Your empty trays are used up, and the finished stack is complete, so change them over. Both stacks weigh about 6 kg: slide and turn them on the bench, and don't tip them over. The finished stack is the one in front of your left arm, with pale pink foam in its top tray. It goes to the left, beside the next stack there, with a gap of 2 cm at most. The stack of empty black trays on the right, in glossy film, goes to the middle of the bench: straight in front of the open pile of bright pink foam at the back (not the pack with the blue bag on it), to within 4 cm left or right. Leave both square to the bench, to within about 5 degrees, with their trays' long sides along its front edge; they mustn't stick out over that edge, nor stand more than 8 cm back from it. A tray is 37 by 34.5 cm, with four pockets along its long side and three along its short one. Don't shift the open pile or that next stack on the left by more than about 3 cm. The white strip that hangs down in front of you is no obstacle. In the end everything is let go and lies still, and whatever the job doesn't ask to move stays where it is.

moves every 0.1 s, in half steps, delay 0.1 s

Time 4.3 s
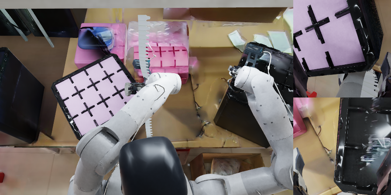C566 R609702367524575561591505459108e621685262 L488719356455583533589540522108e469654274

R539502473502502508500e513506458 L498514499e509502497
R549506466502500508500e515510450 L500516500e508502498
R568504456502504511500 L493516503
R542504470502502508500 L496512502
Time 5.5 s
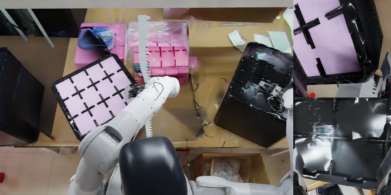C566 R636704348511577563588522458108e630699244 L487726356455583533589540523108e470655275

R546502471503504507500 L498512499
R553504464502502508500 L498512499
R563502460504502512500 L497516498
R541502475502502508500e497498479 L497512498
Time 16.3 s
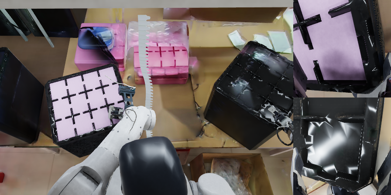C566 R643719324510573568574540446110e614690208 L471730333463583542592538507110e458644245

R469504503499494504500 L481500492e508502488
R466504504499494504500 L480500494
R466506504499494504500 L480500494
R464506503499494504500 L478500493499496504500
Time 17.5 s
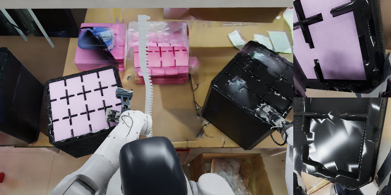C566 R637719324510573568572541445111e613690206 L468730329463582543592539505111e456644240

R460506502498496503500 L472500491500498507500
R459506504498496503500 L471500490501498506500
R459506504499496504500 L471500490
R460506502499496504500 L470500492
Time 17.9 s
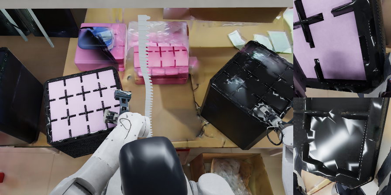C566 R634719324511573568571542444111e612690206 L466730328463582544592539504111e455644238

R459506504498494503500 L470500492501498506500
R459508504498494503500 L470500492e499502483
R459508504 L470500492
R459508504501496503500 L468500490501498506500
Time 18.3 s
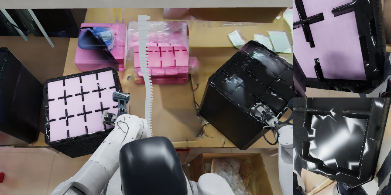C566 R631719324512573568571541443111e612690205 L464730326463582545592540503112e453644235

R457508503 L467500492
R457508503498496503500 L467500492
R500500500500500500500 L500500500500500500500
R500500500 L500500500
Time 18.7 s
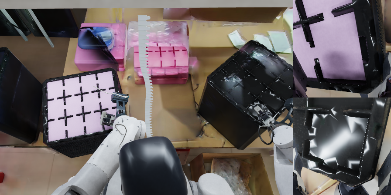C566 R628719324513572568570542442111e611691205 L463730325464582545592540502110e453644234

L509500508
L508500506
L505500503
hold
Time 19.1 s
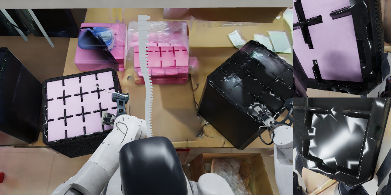C566 R628719324513572568570542442109e611690205 L463730326463582545592540502108e453644235

hold
R502504504 L506502492494500501500
R507508507498498503500 L510506485489498502500
R511510509498496503500 L507510483488498504514
R513512509498494503500 L502512482491498503500
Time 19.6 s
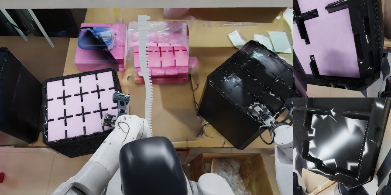C566 R629719325511572568571542443109e612690205 L464731323462584539591541501112e454644236

R506510506 L498506489494498501495
R498506506 L494502494497500501488
R494504506 L492500497499502502491
R489502505500502500500 L489500498
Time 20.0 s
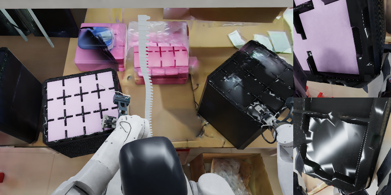C566 R630720325510573568571542444109e613690206 L464732321461585537591542501109e455644236

R484502506 L489498498
R480502508 L489498498
R476502508 L487498498
R473502508 L482500498
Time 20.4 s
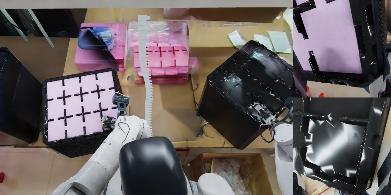C566 R629720326513573567570541442111e613690207 L463732321462585537591541499109e453644235

R476504508 L479500498502500501500
R477504506e493488503 L478498497
R477504506501498503500e492486502 L478498497
R478504504 L477498499499498504500
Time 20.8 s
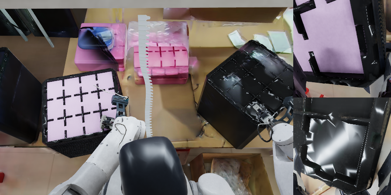C566 R628720326513573568569542442112e612689207 L462732321464585538592540498111e452644234

R476504503 L477498499
R473504504 L476498500
R472504505 L476498500502498504506
R471504504e489484502 L473498501
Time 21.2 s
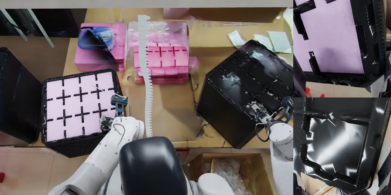C566 R626720327514572568569542441112e611688207 L462732320465586537592539497112e451644234

R471504504498498503500e487482501 L473498501501500506500
R473506504 L473498501
R473504504 L470498502501498506500
R472504503 L468498500
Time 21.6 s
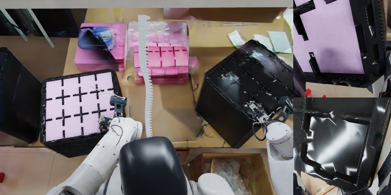C566 R624720327515573567568542440112e610686207 L460732320465586538592539495112e449644233

R471504504501498503500e487484498 L468498500502498504500
R469504503e481480499 L470498502504498505500
R469506503 L470498502504498505500
R500500500500500500500 L500500500500500500500
